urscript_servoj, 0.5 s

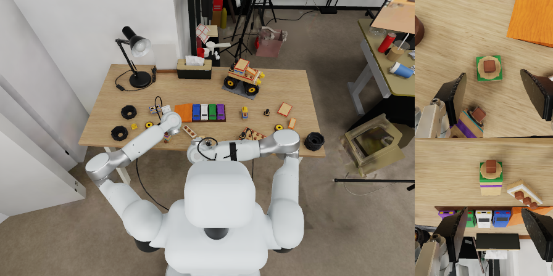R joints 23 77 -67 104 -51 -5 -87, 526 71 88, 71 2 -70, -3 100 0, 59. L joints -8 -47 45 -90 -130 22 -75, 641 252 41, 48 16 -86, 34 -94 1, 56. Camera -171 20 1177, 55 2 -84, 2 -100 -1
servoj([0.4034, 1.3369, -1.1758, 1.8236, -0.8919, -0.0930, -1.5172]) # right
rq_move(106) # right
servoj([-0.1398, -0.8159, 0.7819, -1.5724, -2.2696, 0.3777, -1.3007]) # left
rq_move(114) # left

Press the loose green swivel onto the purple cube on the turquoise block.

rq_move(109) # right
servoj([-0.1361, -0.8430, 0.8245, -1.4929, -2.2345, 0.3745, -1.2417]) # left
rq_move(208) # left
